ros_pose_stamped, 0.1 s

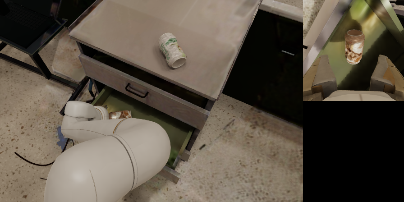R 559 137 468, 45 6 -89, 72 57 40, 87. Camera 279 -222 1330, 45 23 -86, 45 -89 0
pose: {position: {x: 0.5591, y: 0.1371, z: 0.4683}, orientation: {x: 0.444, y: 0.865, z: 0.133, w: 0.190}}
gripper: {position: 0.0866}

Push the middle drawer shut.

pose: {position: {x: 0.5493, y: 0.1387, z: 0.4739}, orientation: {x: 0.443, y: 0.864, z: 0.136, w: 0.198}}
gripper: {position: 0.0877}
